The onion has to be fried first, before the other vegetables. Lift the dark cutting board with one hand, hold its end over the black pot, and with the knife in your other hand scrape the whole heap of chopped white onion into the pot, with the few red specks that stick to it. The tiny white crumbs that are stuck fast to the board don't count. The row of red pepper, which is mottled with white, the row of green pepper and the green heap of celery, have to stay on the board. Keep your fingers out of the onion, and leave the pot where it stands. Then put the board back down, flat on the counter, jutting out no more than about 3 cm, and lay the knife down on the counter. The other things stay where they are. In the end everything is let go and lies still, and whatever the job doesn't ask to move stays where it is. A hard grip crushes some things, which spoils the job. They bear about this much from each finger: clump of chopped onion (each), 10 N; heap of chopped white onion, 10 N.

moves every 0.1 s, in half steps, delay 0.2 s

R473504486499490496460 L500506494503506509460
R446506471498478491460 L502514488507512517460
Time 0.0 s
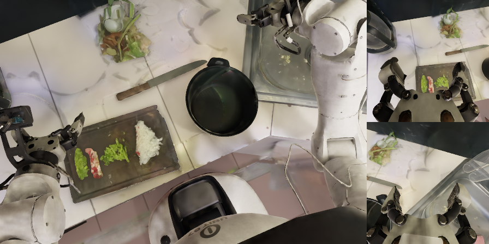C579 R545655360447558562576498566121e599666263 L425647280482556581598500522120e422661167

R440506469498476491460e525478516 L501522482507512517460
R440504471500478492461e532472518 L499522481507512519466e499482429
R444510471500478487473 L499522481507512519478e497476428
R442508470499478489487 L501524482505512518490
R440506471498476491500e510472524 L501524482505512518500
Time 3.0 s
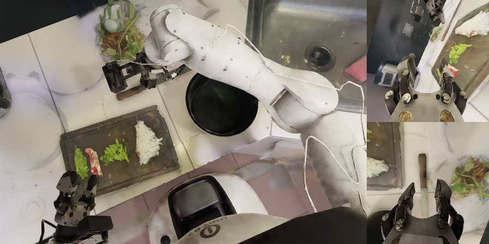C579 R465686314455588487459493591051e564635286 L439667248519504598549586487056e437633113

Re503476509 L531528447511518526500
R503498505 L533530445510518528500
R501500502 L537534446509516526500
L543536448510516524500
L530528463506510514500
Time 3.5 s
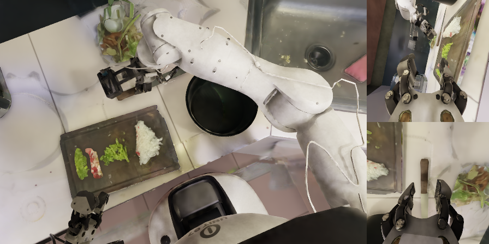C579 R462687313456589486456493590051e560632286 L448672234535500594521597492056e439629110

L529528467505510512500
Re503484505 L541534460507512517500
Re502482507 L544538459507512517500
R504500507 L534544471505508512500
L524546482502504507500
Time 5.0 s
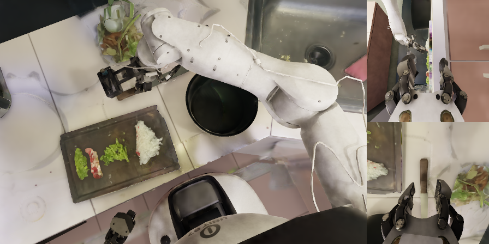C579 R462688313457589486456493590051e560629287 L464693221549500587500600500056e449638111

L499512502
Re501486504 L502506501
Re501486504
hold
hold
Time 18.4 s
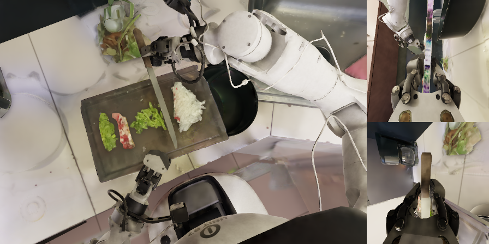C579 R476646320416553516555581522022e598642283 L488657261546496589499600505014e437654129

hold
hold
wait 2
R500512500
R500526500
R500538500499500498490
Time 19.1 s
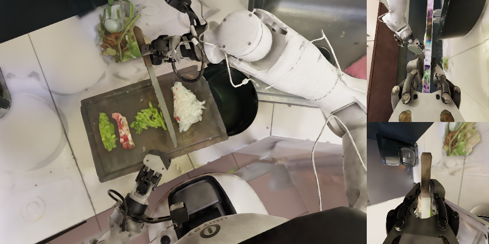C579 R476646320416552516554581522022e598642283 L488657261546496589499600505014e437654129

R500540500
R508532502501502496490
R518526503e521494498
R527516506499502498490e530488497
R534508510499504498490
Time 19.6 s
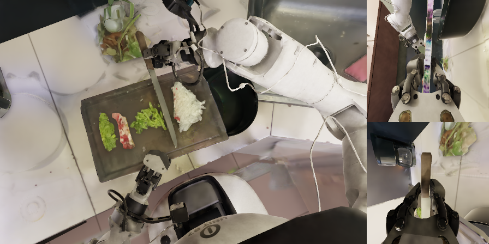C579 R477653321417553517556580522022e599643282 L488657261546496589499600505014e437654129

R540504514
R540504512500504500490
R547506512
R551504511
R554504514
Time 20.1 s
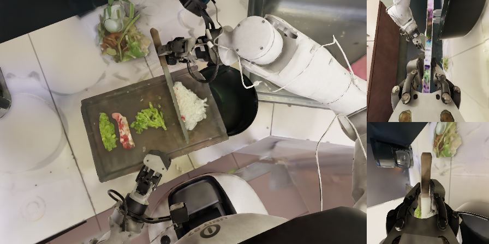C579 R487654324418553520557580520022e608641279 L488657261546496589499600505014e437654129

R552504514
R548506513500498500490
R547506512
R529506509
R525506507499498498490
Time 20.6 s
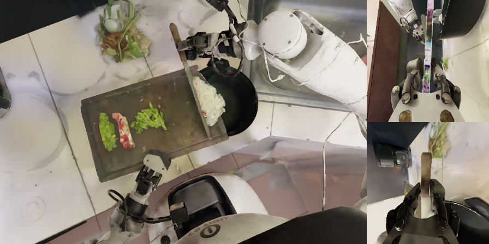C579 R500654328417553519556580521022e617638276 L488657261546496589499600505014e437654129

R526504504
R530504511
R517502505
R514504502498498499490
R514504502
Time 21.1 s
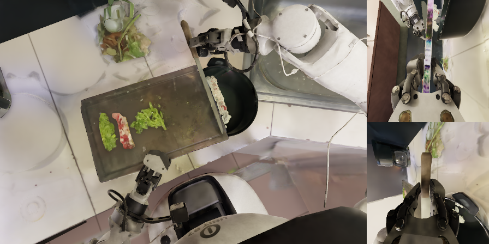C579 R506655330418554519557579521022e621636274 L488657261546496589499600505014e437654129

R517504505
R516504503
R516504503
R516504503498498499490
R510504501
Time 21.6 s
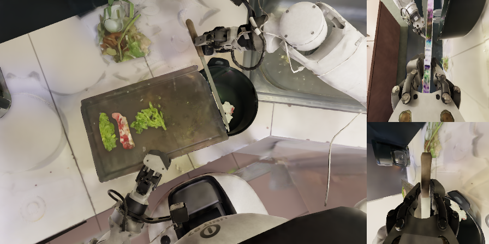C579 R509655331418554518557580522022e623635273 L488657261546496589499600505014e437654129

R504502501
hold
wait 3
R486498492504486493490 L478500483500496500490
R471494487510472488490 L455500468500494500490
R462488488512468487490 L446506459498492499490
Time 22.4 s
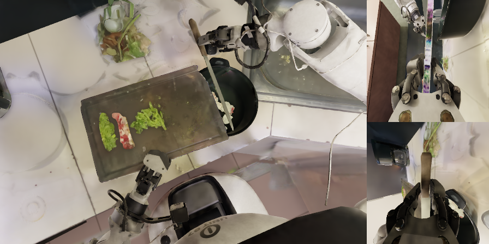C579 R510656331418556514558578525022e621634275 L486656260545495589499600506014e436651127

R464488489511468484490 L447508455498492499490e465422464
R464488489513468485490 L449510453498492499490e466420469
R463488491513468485490 L453514455498494499490
R464490489513470485490 L458524454
R462490488514470488490 L462534453498496499490
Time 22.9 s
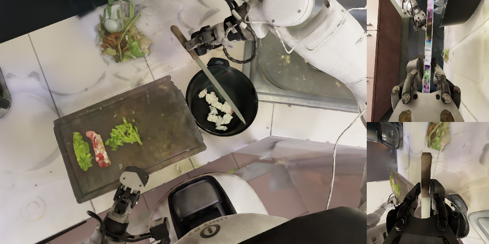C579 R501654327425566497556566550022e609630283 L473656250538493592501600508014e431636119

R462494488516468490490 L472548454496496501490
R462498488516468490490 L480554456496496501490
R462500488516468488490 L491558460
R460500488517468491490 L498558464
R459500490519468493490 L505560468
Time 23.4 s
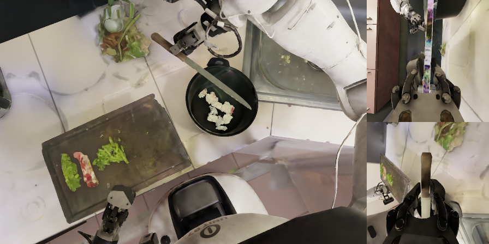C579 R492653324435575486544552573022e595625289 L466665239535492593500600508014e433629114

R461504490517468493490e453460511 L509560471
R462504488517470493490e453456509 L509558471
R464504493521470492490 L509558471
R463504491521468494490 L509558471
R462506488519468493490 L509558471e537526494
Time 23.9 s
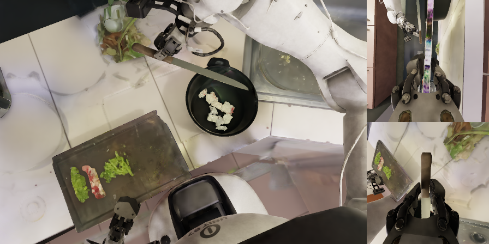C579 R482654321445582482522536591022e582617292 L468679232535493593501600507014e438632112

R462506488518470495490e452466498 L507556475e542528494
R462508487518470497490e457462497 L504552478
R469508493521470498490 L502540488
R467510492521468498490 L504532495
R466512488519468499490 L502528499e529522502
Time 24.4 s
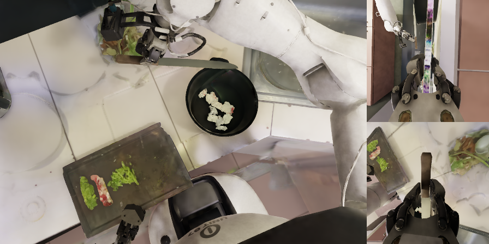C579 R473655318453587482495518598022e570611292 L469691227535493593501600507014e446638112

R464512487518470503490 L503528497e535522500
R468518488517470505490e476486495 L496520499496498501514
R471526487518468503490e477488493 L496510499492498500514
R478548491518472501490 L501508498489500501511
R476564489514476502490 L502512494487500502500
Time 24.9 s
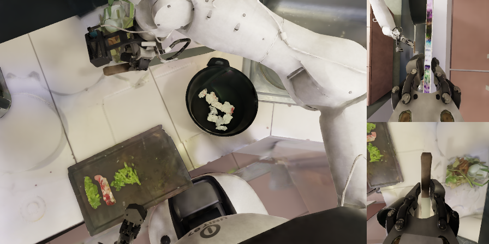C579 R465660315456588484466501594022e563610290 L469694227535494594500600506025e450642112

R486554490506484500490 L502514492489500501500e517492491
R494554492502494501490 L502514492492500500500e521498492
R499564498 L500514492
R504568493 L500514492
R502568492 L502514492
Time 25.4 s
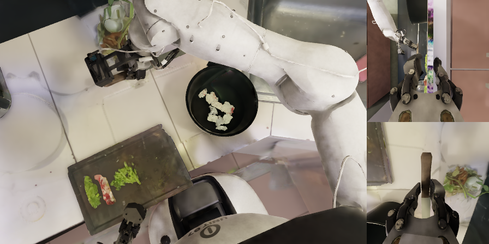C579 R462673314456589486456493589022e560614289 L469694228534498594499600502027e452640111

R502564494 L502514492
R504562495 L502512494e520504498
R501538496 L501506496e521506498
R499530496
R499530498
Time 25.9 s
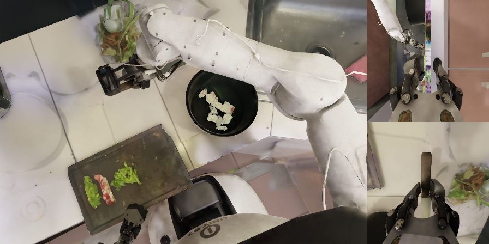C579 R462687313457589485456493589022e560621289 L469696227534500594500600500027e454640110

R501532496
R501526496
R499522496 Le521506500
R499514496 Le523506499
R499512496
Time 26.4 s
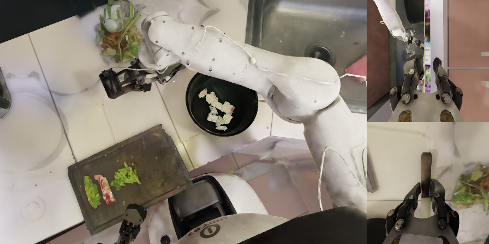C579 R462692313457589485456493589022e559624288 L469696227535500594500600500027e455640110

R499512498
R501516498
R501516498
R499514496e496492501
R499508496500498500523e496490501 Le516506501
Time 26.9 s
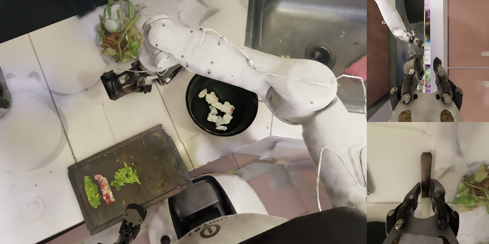C579 R462695314457589485456493589022e559625288 L469696227534500594500600500027e457641110

R501502502502498499523 Le515506500
R500502500500500500519
hold
hold
hold
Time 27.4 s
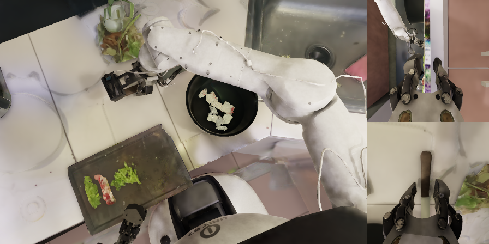C579 R462696313457589485455493589044e558624288 L469696227534500594500600500027e459641110

hold
hold
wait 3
R506474502502500501516 L508500486500504500500
R513448504502500501516 L517500472500506500500
R528434504511500505510 L519502470500506500500
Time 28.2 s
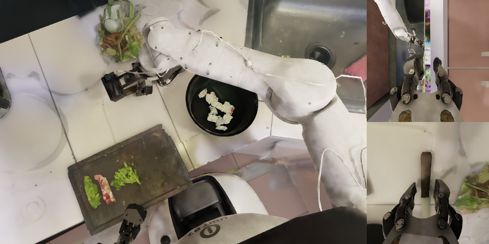C579 R462696313457589485455493589047e560623288 L469696226535500594500600500027e459641110

R539436501519500508500 L517504472500506500500
R542448494515498507500 L513504477
R542448494517498507500 L515502477498504499500e523492494
R545446495519498508500 L516502475500506500500e527492494
R542448494517498507500 L509500478
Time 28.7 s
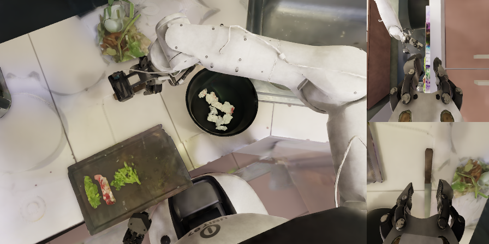C579 R471682312452588495456481588059e575617292 L474696219540500592500600500027e460638108

R523470499510500503500 L503502489500500500479
R508490500 L503502497498500499479
L502502499500502500488
L501500498
hold
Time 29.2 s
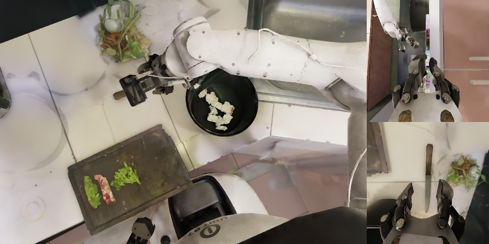C579 R476676311450586501456473586059e584615292 L475696216541500591500600500004e463637107

hold
hold
L495500515
L491500531
L490498534e509524511
L491498531e514522510
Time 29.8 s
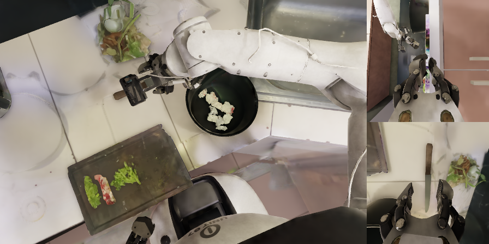C579 R476675312450586502457473586059e584615292 L475696219542500591500600500003e462638108

L488496526
L491496516
L494498513
L493498515
L493498515
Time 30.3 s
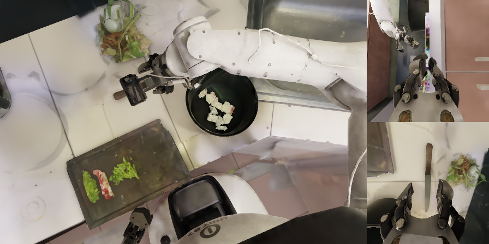C579 R476675312450586502457473586059e584615292 L473696224542500591500600500003e463642110

L494498513
L494498513
L493500515e509510505
L495500509e510508503
L496498505
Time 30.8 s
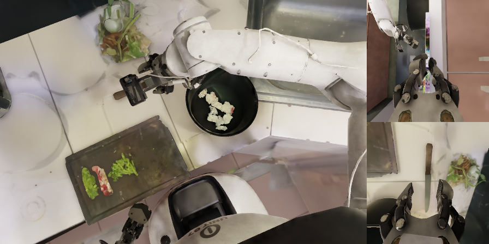C579 R476675312450586502457473586059e584615292 L472696227542500591500600500003e463644111

hold
hold
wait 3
L480474471500498500540
L463450441500498500540
L462444424498502501540
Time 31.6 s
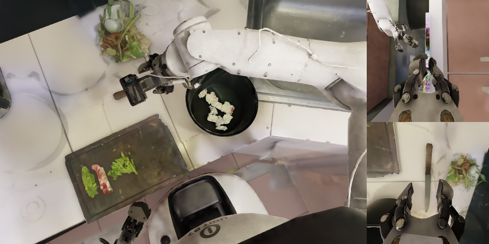C579 R476675312450586502457473586059e584615292 L470693226540499591501600501015e462641110

L465444423498502501526
L481470452498502501514
L499496481496502501505
L504500495
L503502497
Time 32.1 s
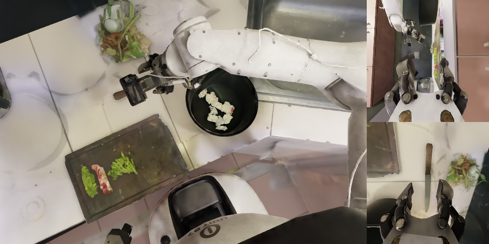C579 R476675312450586502457473586059e584615292 L463683213541500591500600500059e458627104

L503502497
L503502497
hold
hold
hold
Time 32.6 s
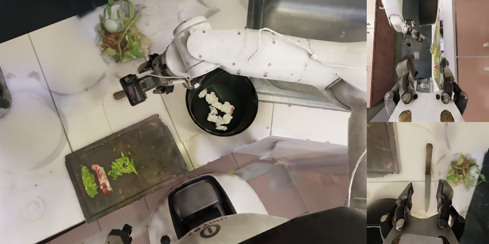C579 R476675312450586502457473586059e584615292 L463683213541500591500600500059e458626104

hold
hold
hold
hold
hold
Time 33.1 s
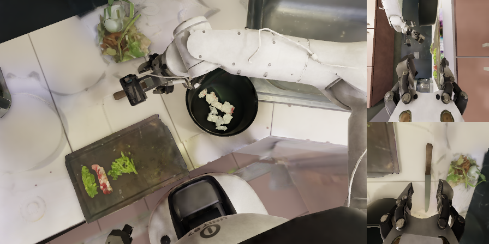C579 R476675312450586502457473586059e584615292 L463683213541500591500600500059e458626104

hold
hold
hold
hold
hold
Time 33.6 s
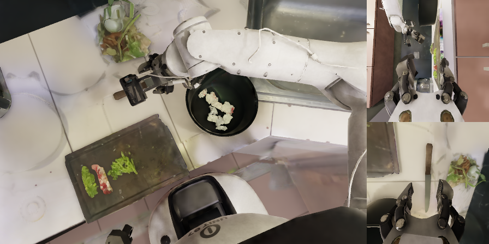C579 R476675312450586502457473586059e584615292 L463683213541500591500600500059e458626104

done
